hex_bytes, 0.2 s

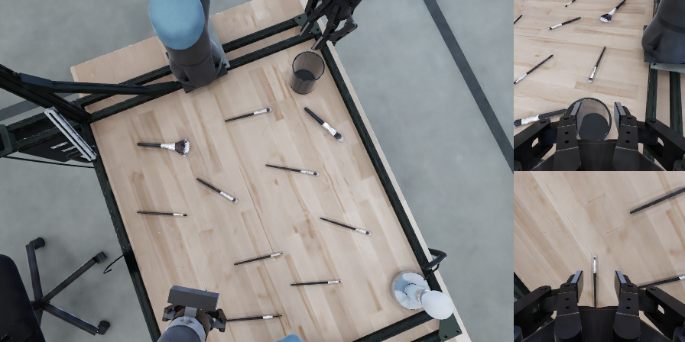R -132 695 -237, -1 100 0, 98 1 -18, 38. L 132 622 403, -50 75 -43, -58 8 81, 38. Camera 804, 0 99 12, 100 0 0

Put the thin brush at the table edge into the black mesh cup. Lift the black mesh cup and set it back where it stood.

7C27AE94480A8087EC8DC6A587F8557E78818918CD
